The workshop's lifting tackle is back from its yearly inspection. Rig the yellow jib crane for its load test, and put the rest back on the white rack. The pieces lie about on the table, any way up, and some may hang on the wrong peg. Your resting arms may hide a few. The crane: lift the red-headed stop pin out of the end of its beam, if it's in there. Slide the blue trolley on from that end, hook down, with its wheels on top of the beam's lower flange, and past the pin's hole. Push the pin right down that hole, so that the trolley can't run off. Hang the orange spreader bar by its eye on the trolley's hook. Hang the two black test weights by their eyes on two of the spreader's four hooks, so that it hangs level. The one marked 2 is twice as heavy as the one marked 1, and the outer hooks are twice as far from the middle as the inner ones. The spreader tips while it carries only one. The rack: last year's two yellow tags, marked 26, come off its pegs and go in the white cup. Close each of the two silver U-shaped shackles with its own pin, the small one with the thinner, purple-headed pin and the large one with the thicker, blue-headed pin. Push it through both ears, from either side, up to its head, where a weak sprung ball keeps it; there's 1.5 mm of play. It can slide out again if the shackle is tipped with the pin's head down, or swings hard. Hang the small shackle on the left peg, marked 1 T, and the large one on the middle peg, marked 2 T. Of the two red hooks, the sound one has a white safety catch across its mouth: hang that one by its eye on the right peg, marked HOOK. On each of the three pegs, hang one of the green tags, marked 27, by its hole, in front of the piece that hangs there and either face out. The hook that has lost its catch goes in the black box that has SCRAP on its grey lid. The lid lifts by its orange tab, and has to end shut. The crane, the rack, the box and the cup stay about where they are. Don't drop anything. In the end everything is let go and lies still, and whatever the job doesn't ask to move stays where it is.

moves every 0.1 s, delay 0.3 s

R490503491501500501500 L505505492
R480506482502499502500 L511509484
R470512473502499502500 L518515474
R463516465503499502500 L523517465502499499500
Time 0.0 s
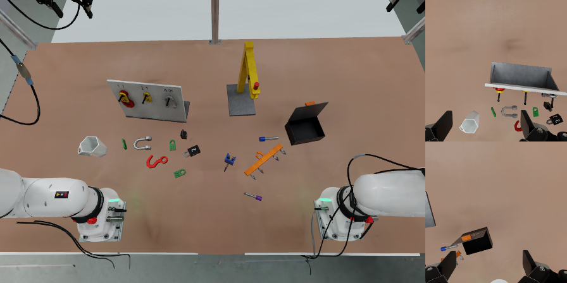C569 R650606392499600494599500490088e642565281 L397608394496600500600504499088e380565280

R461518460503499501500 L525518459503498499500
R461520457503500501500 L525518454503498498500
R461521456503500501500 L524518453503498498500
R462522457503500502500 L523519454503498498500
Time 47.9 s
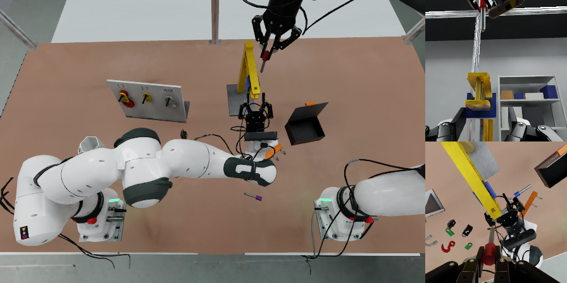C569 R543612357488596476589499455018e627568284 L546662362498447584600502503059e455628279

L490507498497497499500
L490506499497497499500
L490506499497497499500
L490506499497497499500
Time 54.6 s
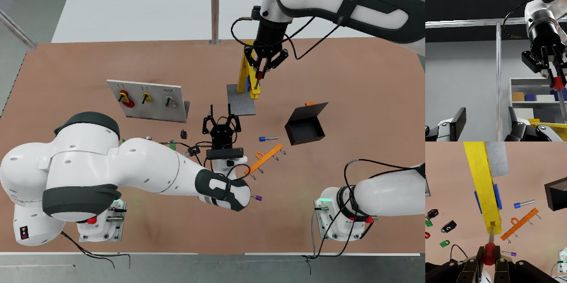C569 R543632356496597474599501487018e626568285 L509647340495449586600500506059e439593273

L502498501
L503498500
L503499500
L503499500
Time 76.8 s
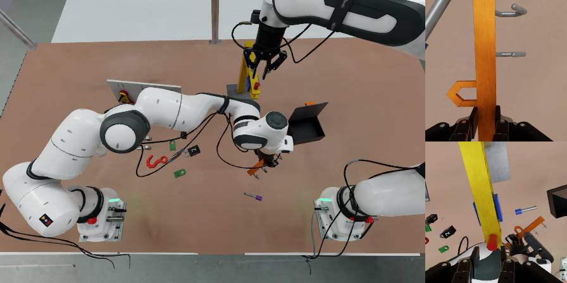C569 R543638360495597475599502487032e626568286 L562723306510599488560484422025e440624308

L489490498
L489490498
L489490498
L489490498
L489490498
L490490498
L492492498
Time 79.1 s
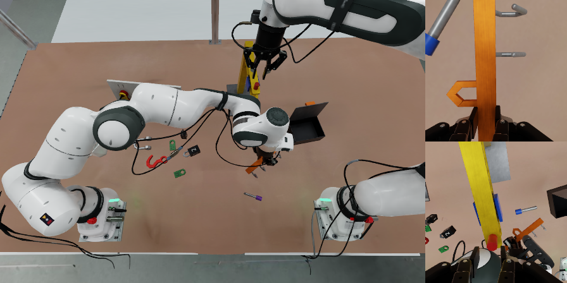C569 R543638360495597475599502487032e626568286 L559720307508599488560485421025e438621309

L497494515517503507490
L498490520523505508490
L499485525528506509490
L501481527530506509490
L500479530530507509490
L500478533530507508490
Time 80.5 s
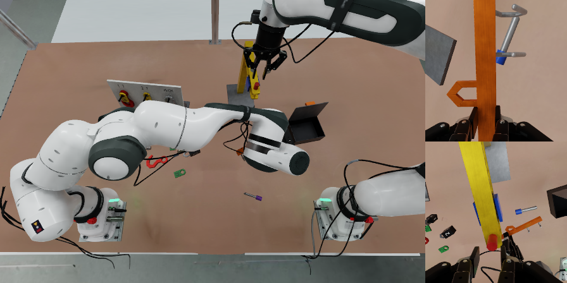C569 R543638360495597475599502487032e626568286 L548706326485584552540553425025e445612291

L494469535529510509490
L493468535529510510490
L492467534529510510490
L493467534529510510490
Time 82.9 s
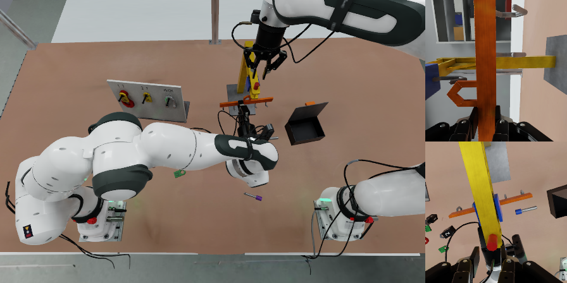C569 R543638360495597475599502487032e626568286 L532683364486504599499600496025e447609282

L516489493506506500490
L516489493505505500490
L513492493504504500490
L511493495504504500490
L510493497503503500490
L509494497503503500490
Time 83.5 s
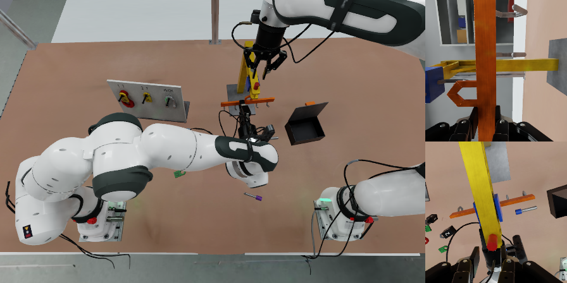C569 R543638360495597475599502487032e626568286 L534682363489502599498600498025e447609281

L509494497503503500490
L509494497503503500490
L509494496503503500490
L510494496503503500490
L508495496503503500490
L507496497502502499490
L507496498502502499490
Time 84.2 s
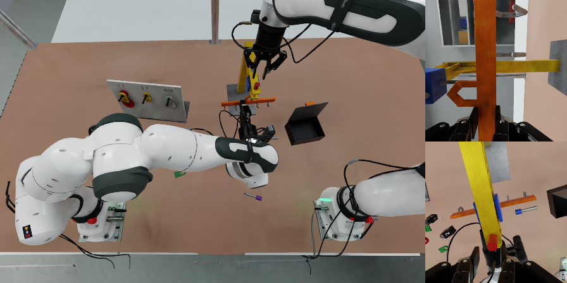C569 R543638360495597475599502487032e626568286 L534681363489501599498600499025e448609281

L506496498
L506496498
L506496498
L506496498
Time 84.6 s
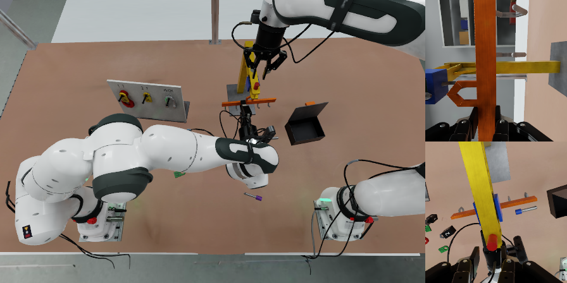C569 R543638360495597475599502487032e626568286 L535681362490500599499600499025e448609281

L506496498
L506497498
L504498498
L503499499
hold
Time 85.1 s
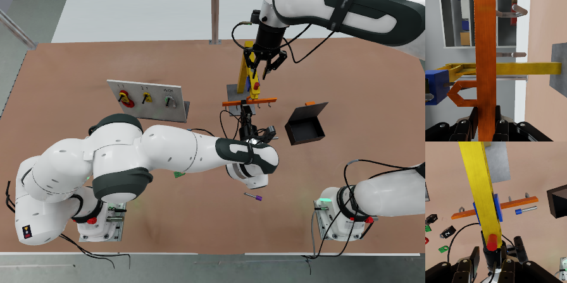C569 R543638360495597475599502487032e626568286 L536680362491499600499600501025e448609281

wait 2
L501500502
L500499504499500500490
L500496506
L500493507
L500493509
L500494511
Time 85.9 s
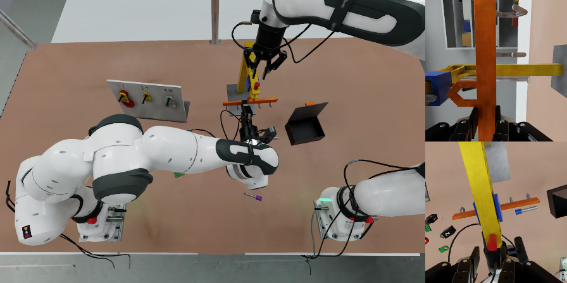C569 R543638360495597475599502487032e626568286 L536680362491499600499600501025e448609280

L500499513
L500504514497501501490
L500508515497501502490
L501510515497501502490
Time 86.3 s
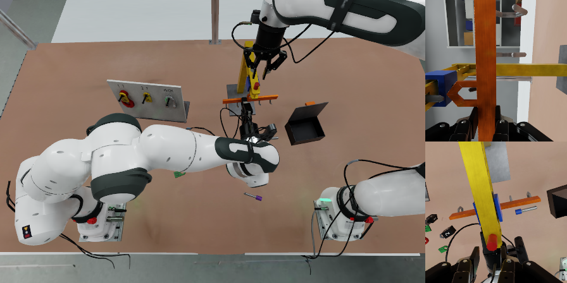C569 R543638360495597475599502487032e626568286 L536677364490498600500600502025e447608281

L502510511498501502490
L502511509
L503513508
L503515507
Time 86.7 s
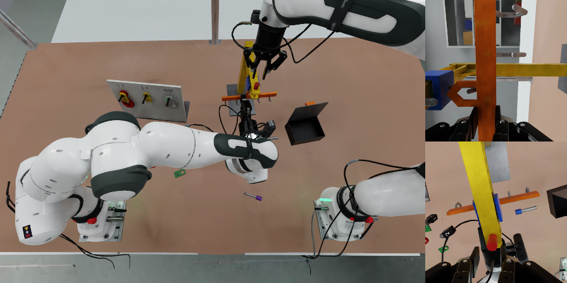C569 R543638360495597475599502487032e626568286 L535677367490498600500600502025e447608282

L503516508
L503517508
L503516508
L504515508
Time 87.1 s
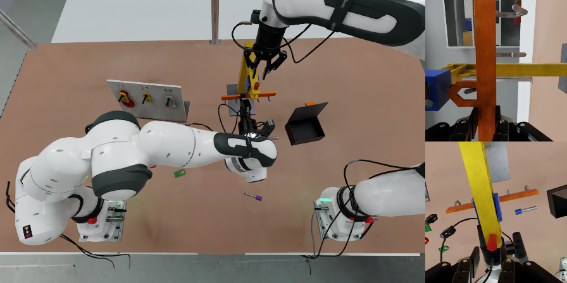C569 R543638360495597475599502487032e626568286 L534678368491498600499600502025e447608282

L505513507
L505512506
L505511505
L505511505
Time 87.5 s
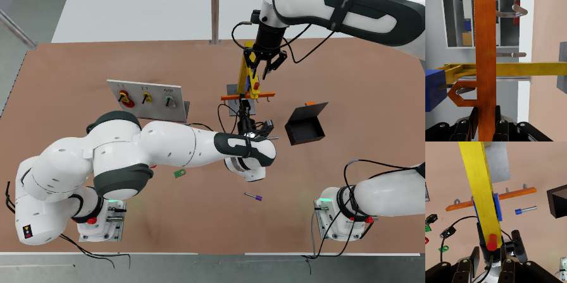C569 R543638360495597475599502487032e626568286 L534680369491498600498600502025e447609283

L505511505
L505511505
L505511505
L505509505
L504507504
L504504502
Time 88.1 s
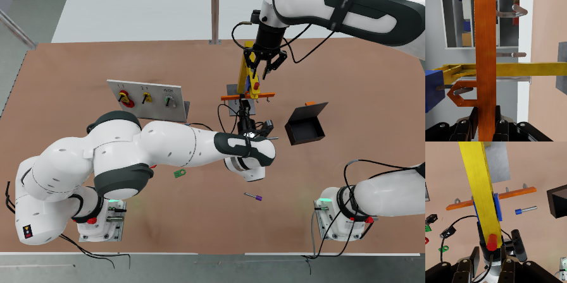C569 R543638360495597475599502487032e626568286 L534680369491498600498600502025e447609283

L503502500
L503501500
L503501500
L502501500
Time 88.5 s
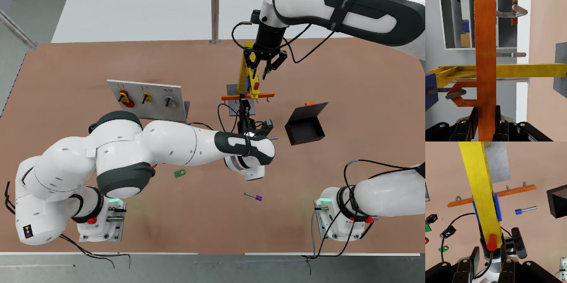C569 R543638360495597475599502487032e626568286 L535682371492499600498600501025e448610283

L502501500
L502501499
L502501500
L502501499
L502501499
L502501500
L502501499
L502501499499500499514
L502501499499500499512
L502501500499500499512
L502501500499500499508
L501502499
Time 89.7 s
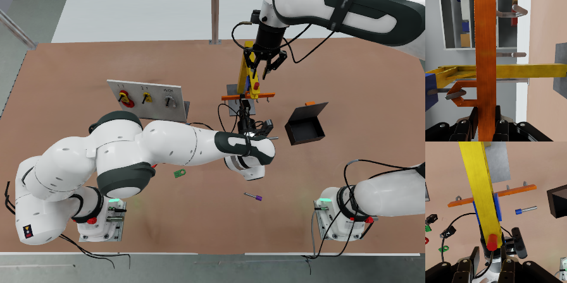C569 R543638360495597475599502487032e626568286 L535682371492499600498600501027e448611283

L501502499
L501502499
L501503499
L501503499
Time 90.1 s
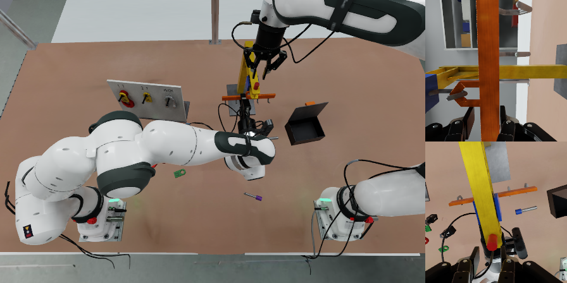C569 R543638360495597475599502487032e626568286 L535682371492499600499600501038e448611284

L501503499
L501503499
L501503494
L501503490
L502503484
L501502480
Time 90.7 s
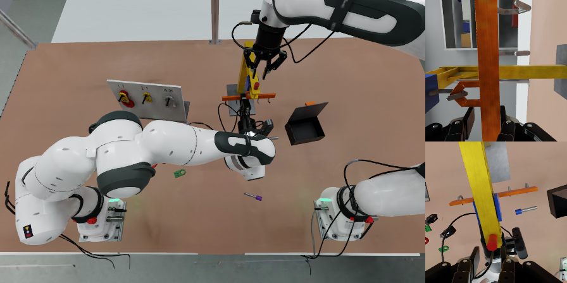C569 R543638360495597475599502487032e626568286 L535682371492499600499600501038e448610283

L499501478
L497500479
L495500483
L493501485
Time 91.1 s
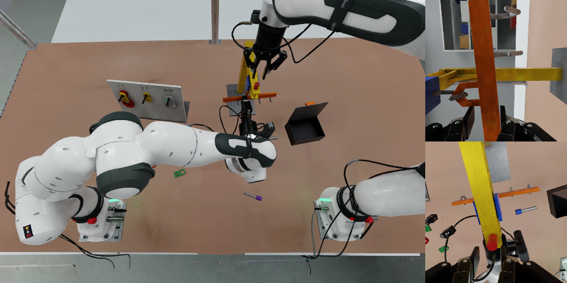C569 R543638360495597475599502487032e626568286 L537682367494500600500600500038e448610283

L491502486500497501500
L490502485500497501500
L490502484500497501500
L490502484500497501500
